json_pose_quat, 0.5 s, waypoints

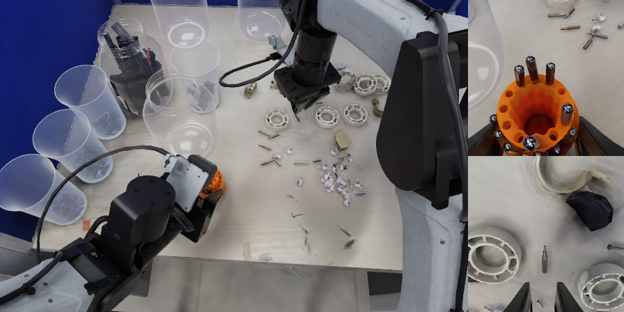R 423 -98 45, -4 -1 -100, 43 -90 -1, 18. L 244 77 42, 71 -40 -57, -49 -87 0, 53. Camera 51 4 564, 44 4 -90, 5 -100 -2
{"right": {"position": [0.423, -0.098, 0.045], "rotation": [0.001, 0.975, 0.223, -0.019], "gripper": 0.018}, "left": {"position": [0.244, 0.077, 0.042], "rotation": [0.116, 0.857, -0.227, 0.448], "gripper": 0.053}}

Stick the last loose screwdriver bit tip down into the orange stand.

{"right": {"position": [0.415, -0.102, 0.032], "rotation": [0.004, 0.974, 0.225, -0.011]}, "left": {"position": [0.244, 0.077, 0.043], "rotation": [0.114, 0.858, -0.229, 0.445], "gripper": 0.042}}
